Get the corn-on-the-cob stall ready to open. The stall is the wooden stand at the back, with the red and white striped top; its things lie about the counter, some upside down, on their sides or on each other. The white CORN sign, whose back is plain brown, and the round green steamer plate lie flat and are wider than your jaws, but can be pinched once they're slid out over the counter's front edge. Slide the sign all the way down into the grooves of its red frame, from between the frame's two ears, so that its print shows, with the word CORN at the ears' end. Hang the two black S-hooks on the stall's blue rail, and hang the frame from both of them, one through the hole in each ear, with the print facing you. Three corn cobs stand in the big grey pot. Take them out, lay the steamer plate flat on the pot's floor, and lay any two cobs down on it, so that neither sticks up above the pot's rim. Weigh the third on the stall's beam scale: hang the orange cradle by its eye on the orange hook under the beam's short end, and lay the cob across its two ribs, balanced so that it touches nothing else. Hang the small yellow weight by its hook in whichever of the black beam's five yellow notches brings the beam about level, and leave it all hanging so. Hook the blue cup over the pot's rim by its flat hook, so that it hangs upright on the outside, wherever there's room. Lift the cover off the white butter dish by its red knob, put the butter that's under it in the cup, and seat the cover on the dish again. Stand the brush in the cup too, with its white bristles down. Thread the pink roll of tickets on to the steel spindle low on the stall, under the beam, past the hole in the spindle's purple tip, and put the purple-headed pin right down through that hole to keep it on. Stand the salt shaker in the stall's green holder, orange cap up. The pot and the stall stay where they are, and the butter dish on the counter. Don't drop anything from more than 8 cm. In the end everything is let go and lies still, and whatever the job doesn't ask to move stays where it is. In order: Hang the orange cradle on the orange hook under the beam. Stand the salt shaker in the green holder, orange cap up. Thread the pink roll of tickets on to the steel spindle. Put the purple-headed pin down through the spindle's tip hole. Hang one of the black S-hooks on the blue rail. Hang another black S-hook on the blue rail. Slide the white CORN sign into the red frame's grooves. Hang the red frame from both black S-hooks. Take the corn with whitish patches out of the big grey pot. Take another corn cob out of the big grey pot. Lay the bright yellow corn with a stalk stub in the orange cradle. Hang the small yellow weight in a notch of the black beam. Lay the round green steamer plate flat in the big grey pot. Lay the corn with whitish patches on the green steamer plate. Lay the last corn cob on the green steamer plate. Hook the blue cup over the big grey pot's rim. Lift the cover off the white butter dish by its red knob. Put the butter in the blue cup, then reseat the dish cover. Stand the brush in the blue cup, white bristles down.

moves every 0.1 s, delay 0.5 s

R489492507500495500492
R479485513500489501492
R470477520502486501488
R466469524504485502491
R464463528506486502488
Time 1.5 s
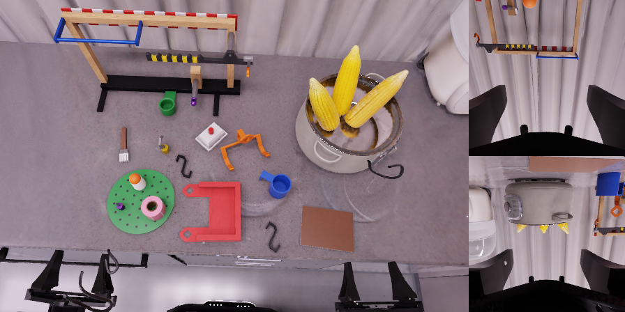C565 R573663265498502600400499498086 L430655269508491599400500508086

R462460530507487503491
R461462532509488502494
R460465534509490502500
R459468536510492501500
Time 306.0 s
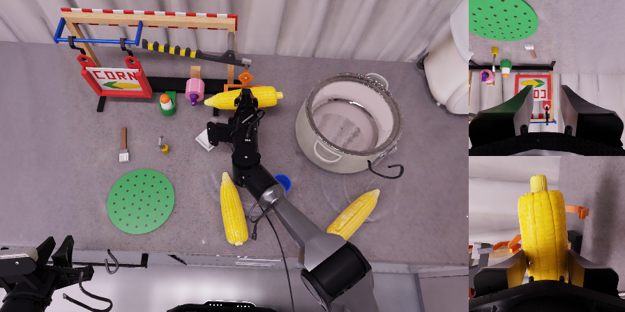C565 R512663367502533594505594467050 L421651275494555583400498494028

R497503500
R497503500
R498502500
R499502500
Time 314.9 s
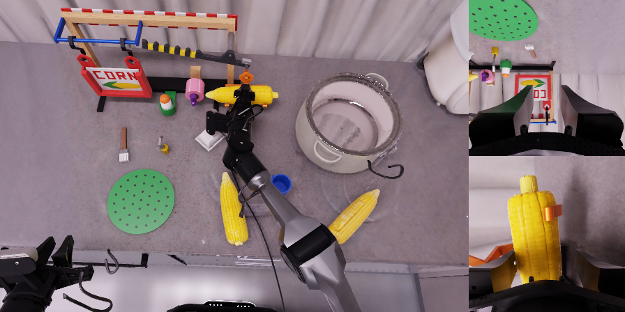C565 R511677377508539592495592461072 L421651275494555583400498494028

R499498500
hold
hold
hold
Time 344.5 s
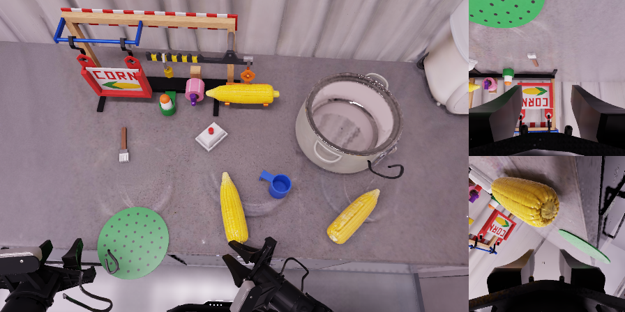C565 R498676273426532559469561427031 L422653273495559580400498495052

R467506483523491494500 L499490512504500500500
R469503484521492495500 L499490510504500500500
R473491493515494500500 L499492507
R476481501510497503500 L500496504
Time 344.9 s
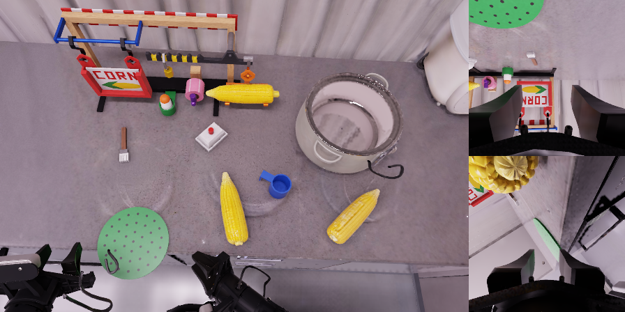C565 R478687267422532554500586449031 L422653272494558581400498494052

R483473504506498506500 L500498502
R488470503504499507500
R493471501503499507500
R494472501502499507500
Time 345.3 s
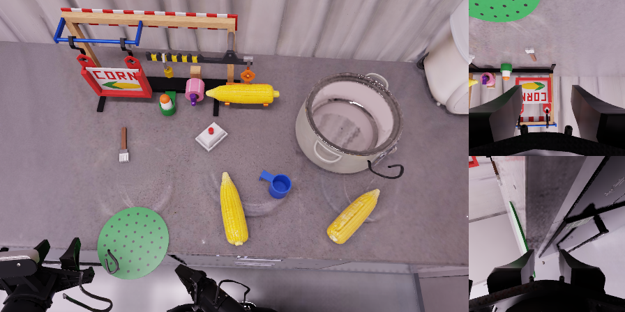C565 R469699262422534553518593467031 L421651275494556583400498494052

R494471500502499507500
R494471500502499507500
R494474500502499506500
R496481500502499505500
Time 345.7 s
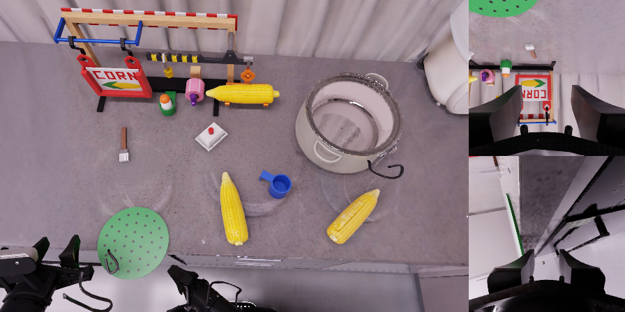C565 R466699263422533553519593470031 L421651275494555583400498494052

R498490500501499503500
R499495500
R500497500
hold
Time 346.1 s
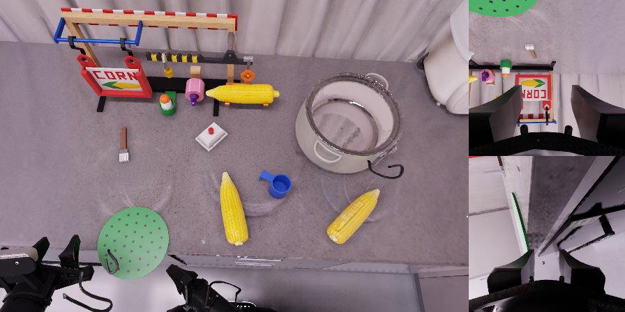C565 R465696263421530553516594471031 L421651275494555583400498494052

hold
hold
hold
hold
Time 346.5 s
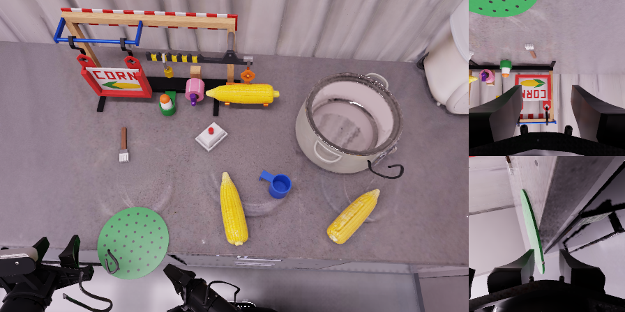C565 R465692263420528553514595472031 L421651275494555583400498494052

hold
hold
R491501506
R481501513
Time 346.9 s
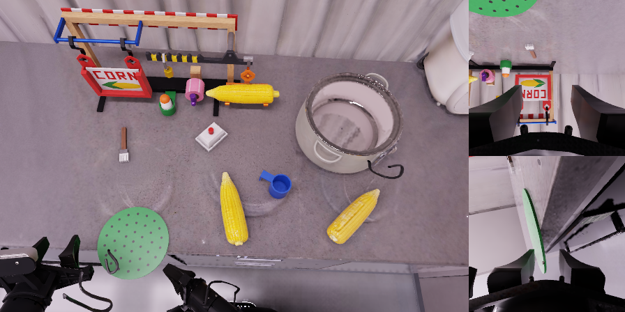C565 R464692263420527553513595472031 L421651275494555583400498494052

R475501516
R475505515
R481506510501499497500
R487505506501499497500
R492504503
R495503501
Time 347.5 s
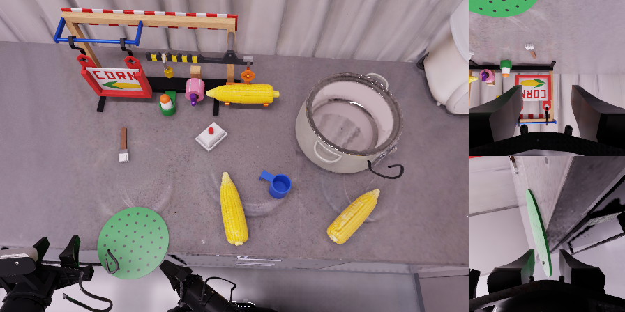C565 R461691266420525554511595472031 L421651275494555583400498494052

R496494501500499498482
R496485502500499499482
R496478503500499499488
R496472504
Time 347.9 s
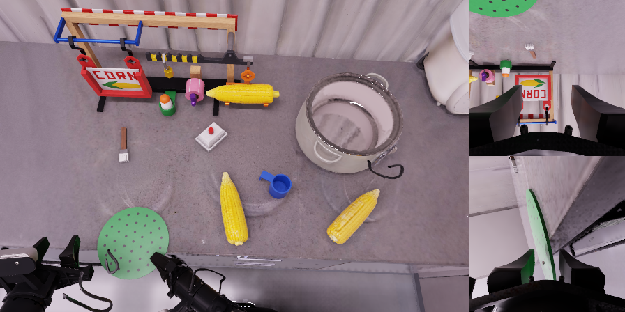C565 R456692270420526554512595472031 L421651275494555583400498494052

R495472504
R496475504
R497481503
R498485503
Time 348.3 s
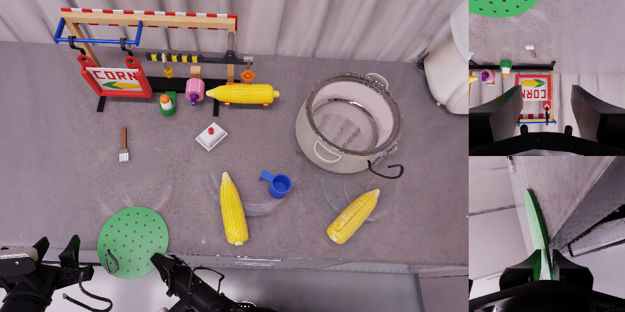C565 R456691270420528553514595471013 L421651275494555583400498494052

R498490502500501500491
R498492502500501500491
R497494501
R498498500
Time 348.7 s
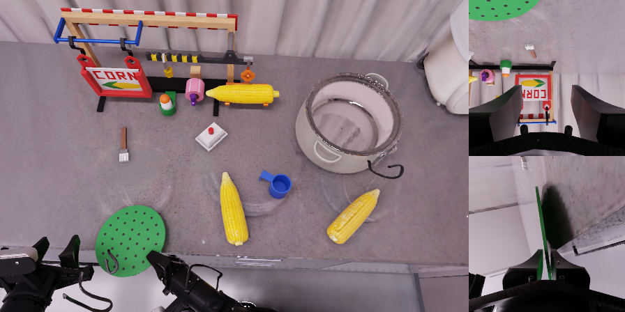C565 R455684271419528552514595472010 L421651275494555583400498494052

R498498500
R498498500
R498498499
R499499499
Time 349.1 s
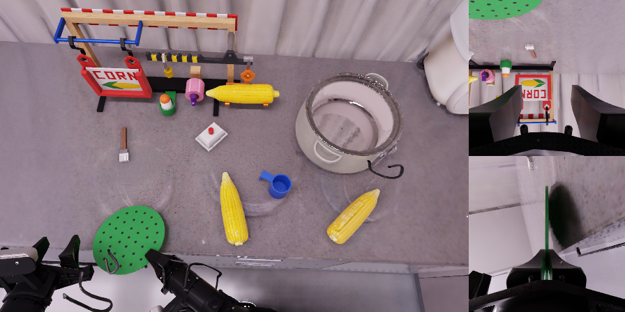C565 R455681272419527553514595473004 L421651275494555583400498494052

hold
hold
hold
R500495500500500501498 L482501496500491500500
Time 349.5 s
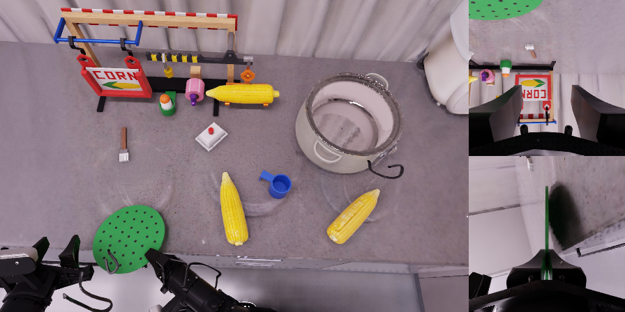C565 R454681272420527553514595472004 L421651275494555583400498494052

R500489501 L464501492500482500500
R499480502502501502498 L448501485499472500500
R499471503503501503498 L443501479499468499500
R499468505503501504498 L447501475500469499500
R500468505503501503498 L451502472500471499500
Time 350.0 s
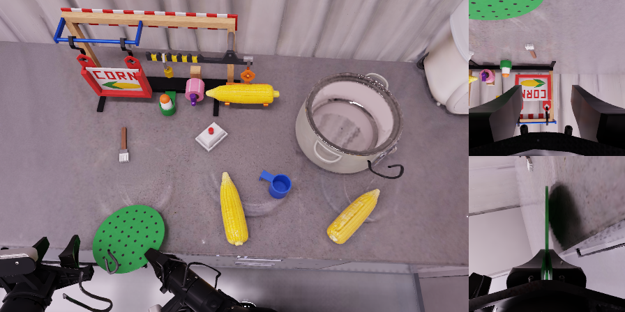C565 R454681272420528553514595472004 L421651275493555583400498493052

R504471515501502502498 L464502476500478499500
R508472525501503501498 L473502479500483500500
R518470544500506501498 L486502488500491500500
R526467557499508501498 L494502494500496500500
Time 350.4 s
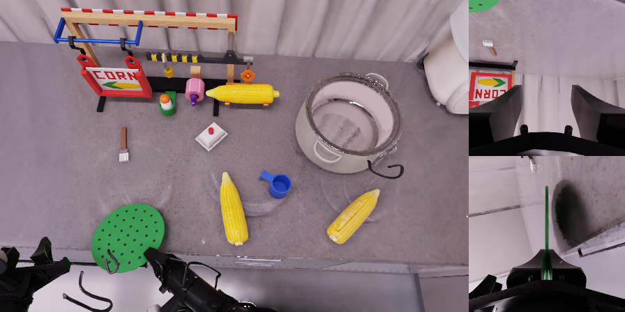C565 R455677272420528554514595471004 L405651272469555577407498464052

R533466563500510500498 L499502499
R537466563500510499498 L501502500
R542467559500510499498
R546468556500509498498
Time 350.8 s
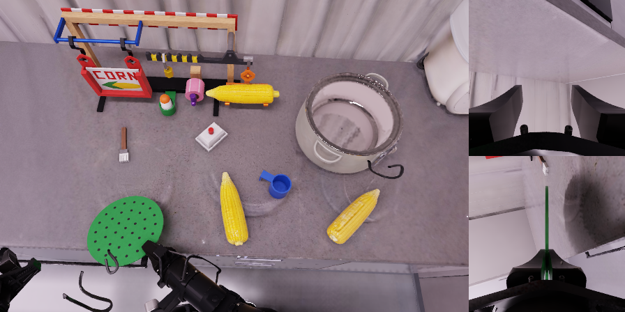C565 R456669277421528555512595470004 L391651265450556566420498441052

R551469553500510497498
R554470550500511497498
R558471546500511497498
R561472543500512496498
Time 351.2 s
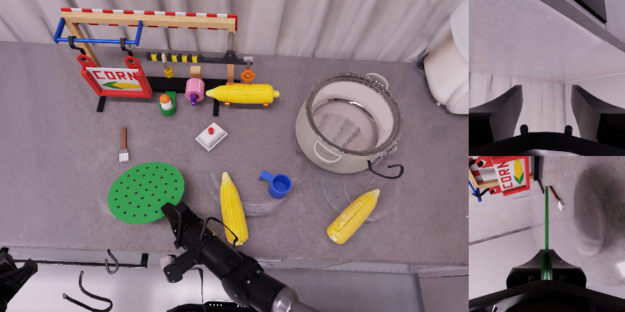C565 R468660296428530563509593466004 L390651264449556565421498439052

R564473539500512496498
R567474536500513496498
R569475531499514496498
R571476527499514495498
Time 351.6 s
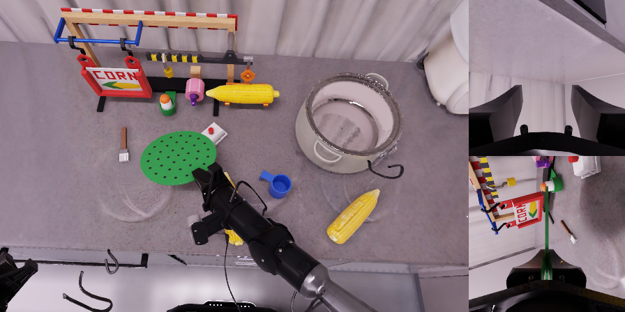C565 R485651313437534570508592463004 L390651264449556565421498439052

R573478522498515495498
R574478518498515495498
R574480513497516496498
R574481509497516496498
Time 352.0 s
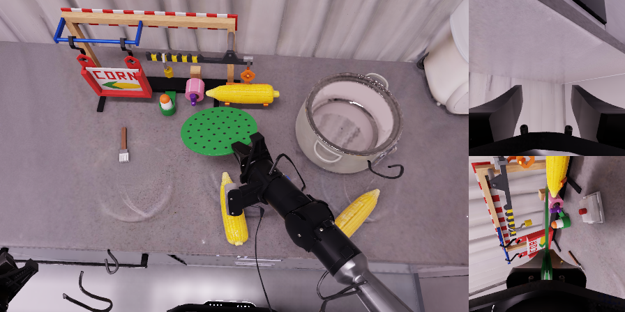C565 R507643324448538577508592461004 L390651264449556565421498439052

R574484508497517496498
R576487509496517496498
R573496519496518496498
R571503528497517496498
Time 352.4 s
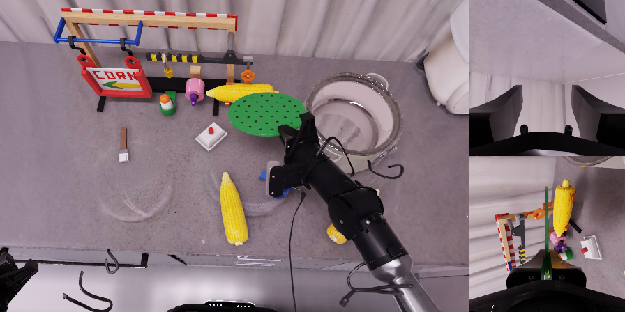C565 R531635330464543583508590457004 L390651264449556565421498439052

R560513534496515497498
R552522536495512498498
R532531529492508499498
R517536521490504499498
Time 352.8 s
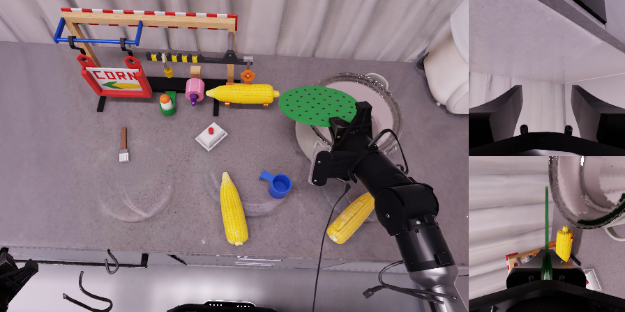C565 R559628331485548587503588452004 L390651264449556565421498439052

R506538514489502500498
R504537510488501500498
R503533508489501500498
R503530507490501500498
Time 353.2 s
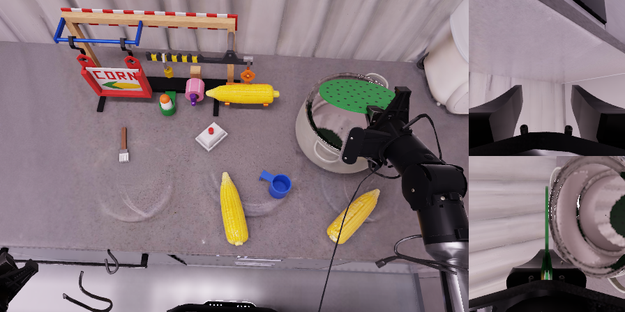C565 R575631339498551586499586449004 L390651264449556565421498439052

R503520505494501500498
R503511504497501500498
R502505503
R502503502
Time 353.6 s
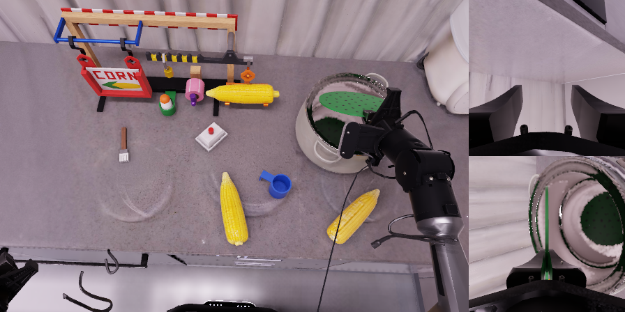C565 R577643343499562579499579438004 L390651264449556565421498439052

R502504502
R502504502
R502503502
R501502501
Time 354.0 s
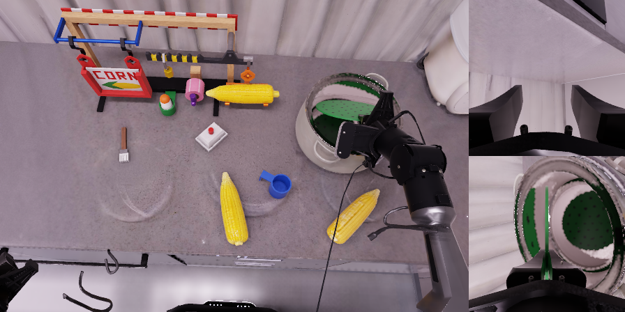C565 R578648344500566575499575434004 L390651264449556565421498439052

hold
hold
hold
R501505502
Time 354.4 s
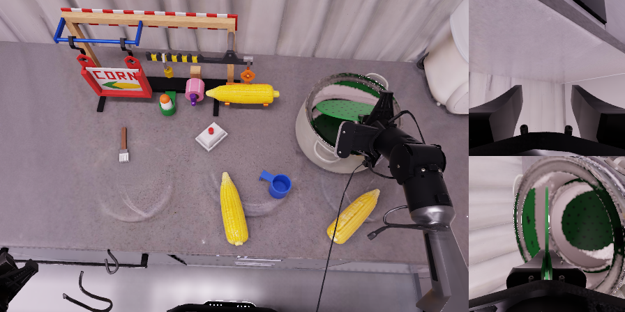C565 R578649344500567575498575433004 L390651264449556565421498439052

R501510503
R501513504
R501514504
R501511503
R501508502
R501504501
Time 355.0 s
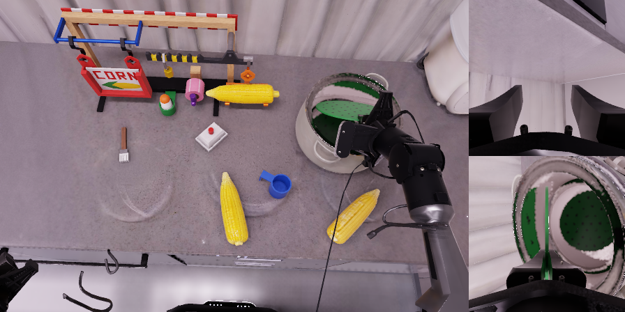C565 R578649344500567574498574433004 L390651264449556565421498439052

R501503500
R500508498496500500514
R500513497492500500507
R499513496491500501500
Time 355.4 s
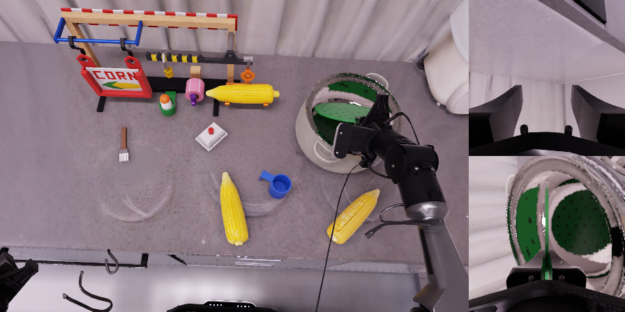C565 R578653345500567574498574433004 L390651264449556565421498439052

R499516495490500501500
R499516494489500500500
R500515494489500500500
R499515492488500500500
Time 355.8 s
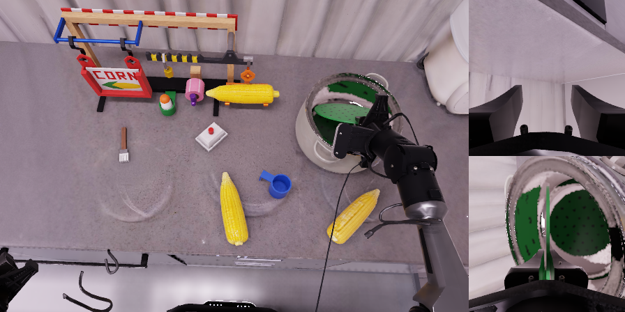C565 R578654346500568573498573432013 L390651264449556565421498439052

R499515491487499500500
R499514491487499500500
R499512492490499500500
R500510493494500500500
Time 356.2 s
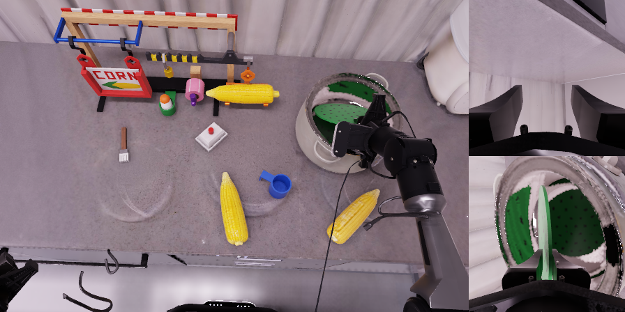C565 R578657345500574567497567426010 L390651264449556565421498439052

R500509493496500500500
R499508493496499500500
R500509494496499500500
R500509494496500500500
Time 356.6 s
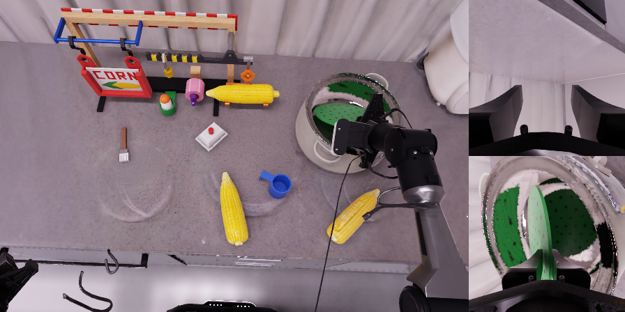C565 R578659344500580560497560420010 L390651264449556565421498439052

R500508494496500500500
R500508494496500500500
R500507494496500500500
R500506495497500500500
R500505496
R500504497
R500504498
R500503499
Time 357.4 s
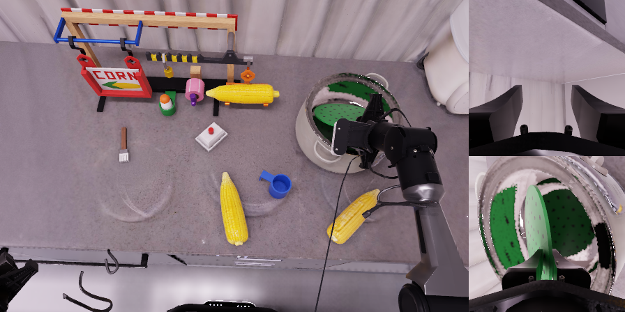C565 R578659344499581559497559419011 L390651264449556565421498439052

R499503499
R500503499
R500502499
hold
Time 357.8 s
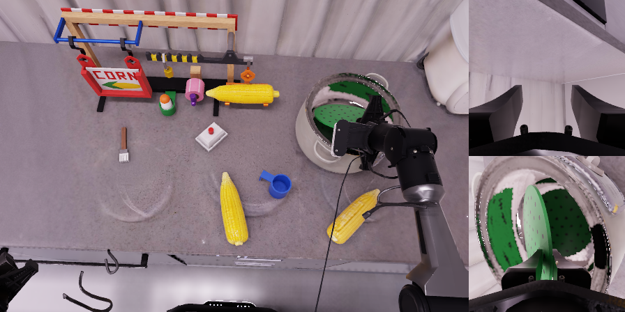C565 R578660343499582558497558418011 L390651264449556565421498439052

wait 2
R499496496499500500513
R500490493499500500513
R500466490502500500507
R500440490506499500500
R500442495508500500500
R500456500508500500500
R500474505507500500500
R500483507506500500500
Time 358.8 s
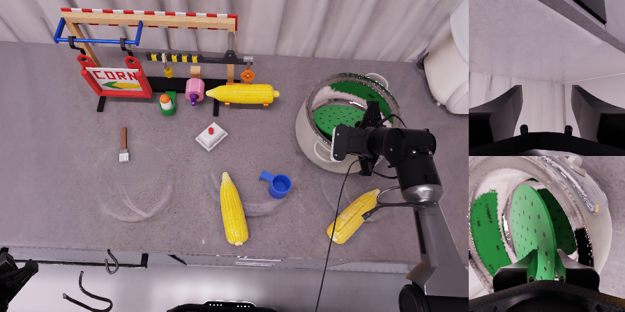C565 R578663338499587550497550414024 L390651264449556565421498439052

R500484507507500500500
R500484508507500500500
R500486507506500500500
R500487506505500500500
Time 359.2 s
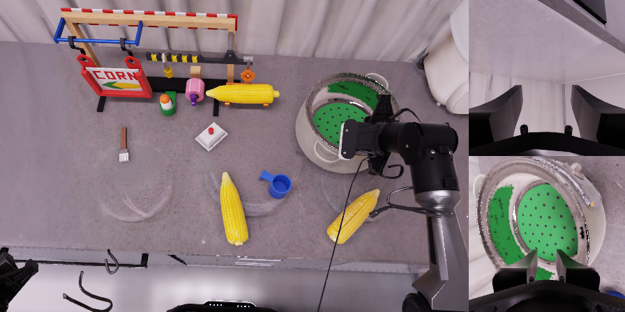C565 R578651336499586552497552414024 L390651264449556565421498439052

R500492503504500500500
R500495502
hold
hold
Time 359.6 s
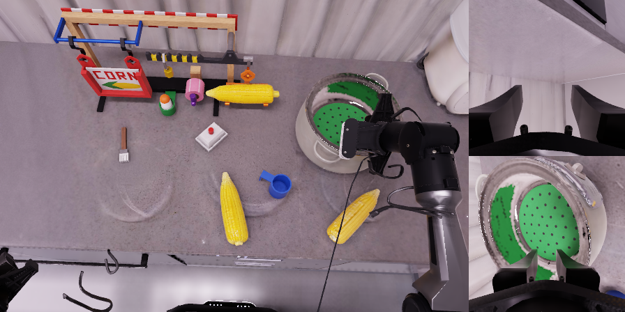C565 R578650336499585553497553415024 L390651264449556565421498439052

R500502499
R500502499
R500502500
hold
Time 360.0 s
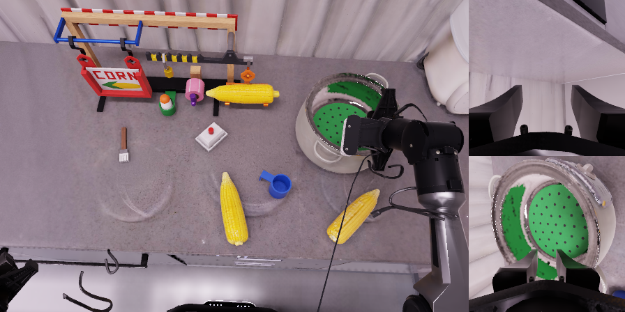C565 R578647338499582557497557418024 L390651264449556565421498439052

hold
hold
R501499488499513506524
R501497477499527513524
R502495468500538518534
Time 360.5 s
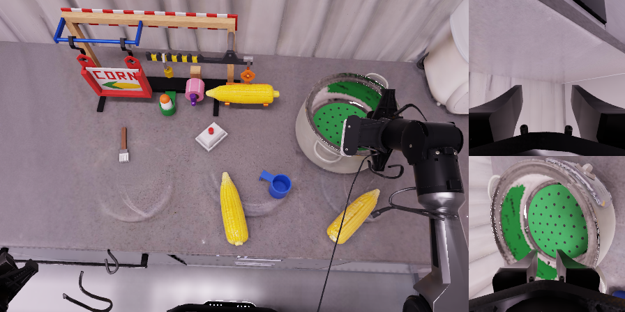C565 R578647338499582557497557418024 L390651264449556565421498439052

R501494465501542520524
R502498465502543520516
R504503466502543520505
R505512468502543519500
R506519471501544519500
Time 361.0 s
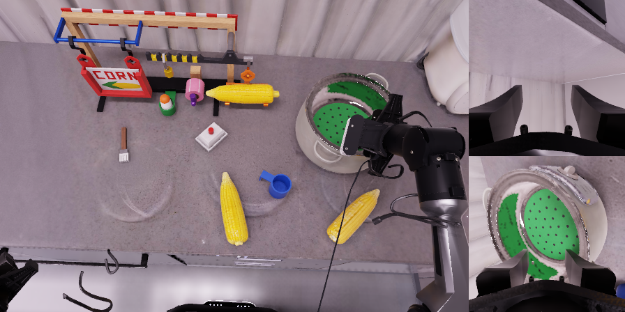C565 R579647333503583556478555420052 L390651264449556565421498439052

R507529475501544518500
R507535479501544517500
R507542481502543515500
R507545482502542514500
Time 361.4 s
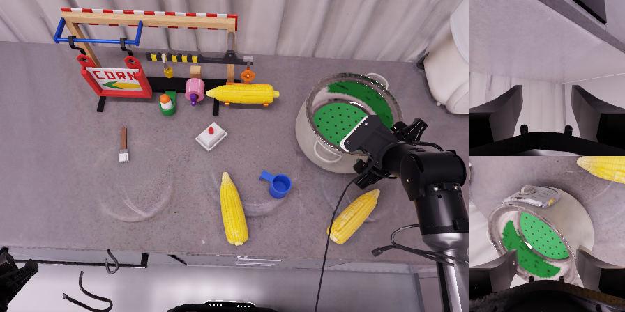C565 R579645319513582556428546449074 L390651264449556565421498439052

R507546480503542512500
R508546478503542511500
R507542478505541510500
R507540479507540510500
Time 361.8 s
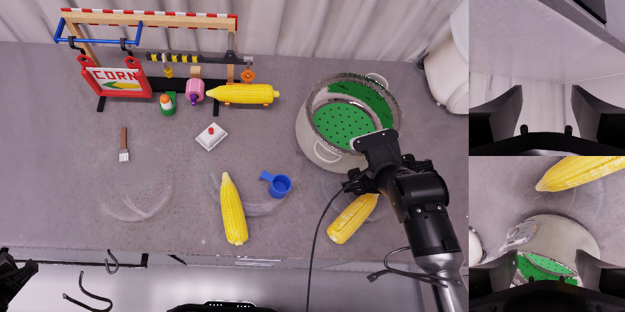C565 R580655309523585548404529494074 L390651264449556565421498439052

R507534481507535508500
R507530482507530507500
R506520488503518502500
R506512493500509498500
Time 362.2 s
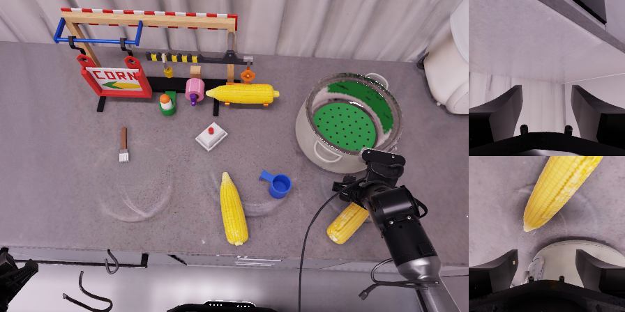C565 R580668303529586541408514536074 L390651264449556565421498439052

R507507496497502495500
R507506497496500494500
R507506496495499494500
R507506496495499494500
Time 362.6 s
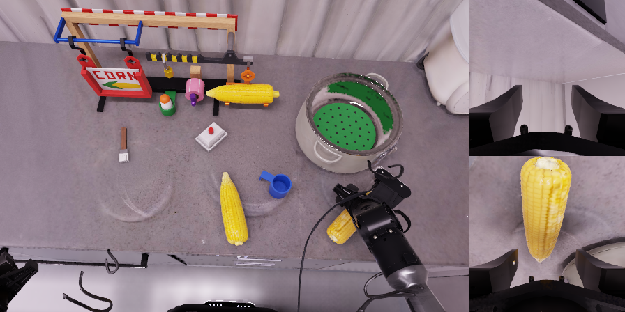C565 R580677297533586538429496570074 L390651264449556565421498439052

R507506496495499494500
R505506496496500496500
R503505497497500497500
R502503498
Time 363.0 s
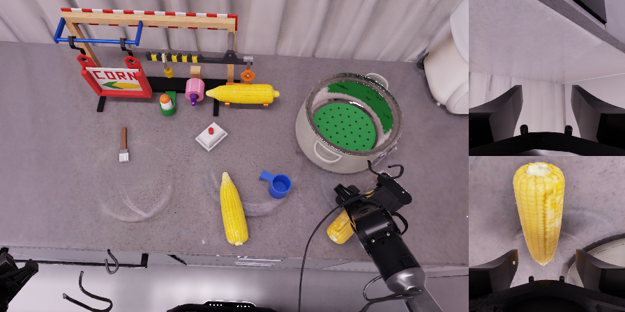C565 R580678296533586539432493573074 L390651264449556565421498439052

R501501498
hold
hold
hold
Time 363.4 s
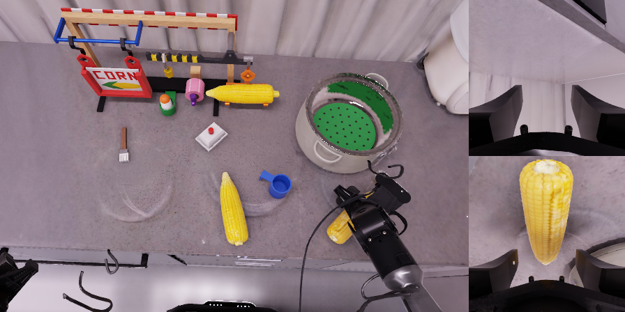C565 R581679296537586537431498573074 L390651264449556565421498439052

hold
R500508501
R501515501
R500518503
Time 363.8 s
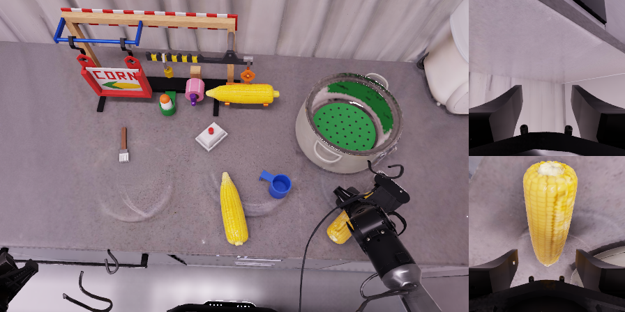C565 R581680295537586536431500573074 L390651264449556565421498439052

R499516504
R499511505
R499509504
R499508504
R499509503
R499509503
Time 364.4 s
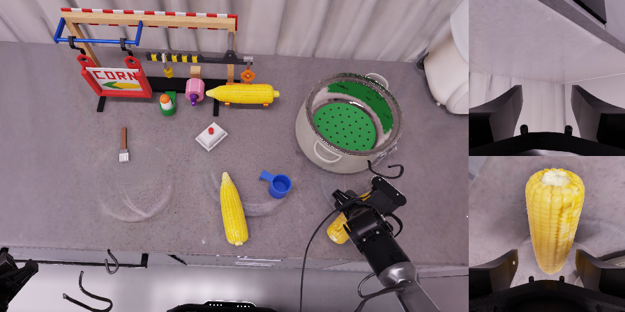C565 R582684295538586534432501573074 L390651264449556565421498439052

R499507502
R499506502
R499504502
R499502502
